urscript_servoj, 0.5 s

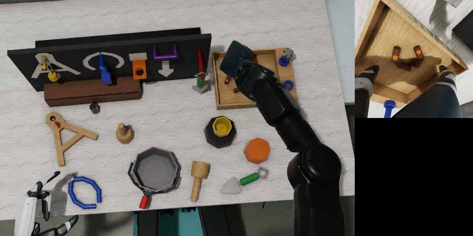R joints -76 -23 65 55 -50 -25 31, 637 -163 52, 17 -20 -97, 78 63 1, 92, tips -2 30 199, 4 136 199, -12 80 139, -35 88 135, -57 99 133. L joints 14 32 13 -26 -5 -14 -9, 322 268 164, 35 -94 -2, 91 33 23, 96, tips -19 50 164, -10 191 168, 5 111 123, 28 117 119, 51 127 115. Camera 150 28 1231, 30 -2 -95, -6 -100 0
servoj([-1.3211, -0.3969, 1.1324, 0.9612, -0.8703, -0.4282, 0.5355]) # right
rq_move(8) # right
set_thumb([-0.002, 0.030, 0.199]) # right
set_index([0.004, 0.136, 0.199]) # right
set_middle([-0.012, 0.080, 0.139]) # right
set_ring([-0.035, 0.088, 0.135]) # right
set_little([-0.057, 0.099, 0.133]) # right
servoj([0.2497, 0.5508, 0.2267, -0.4478, -0.0912, -0.2504, -0.1653]) # left
rq_move(0) # left
set_thumb([-0.019, 0.050, 0.164]) # left
set_index([-0.010, 0.191, 0.168]) # left
set_middle([0.005, 0.111, 0.123]) # left
set_ring([0.028, 0.117, 0.119]) # left
set_little([0.051, 0.127, 0.115]) # left

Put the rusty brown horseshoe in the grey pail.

servoj([-1.3132, -0.3941, 1.2867, 0.9684, -0.7791, -0.3731, 0.4611]) # right
rq_move(94) # right
set_thumb([-0.004, 0.047, 0.202]) # right
set_index([0.002, 0.127, 0.200]) # right
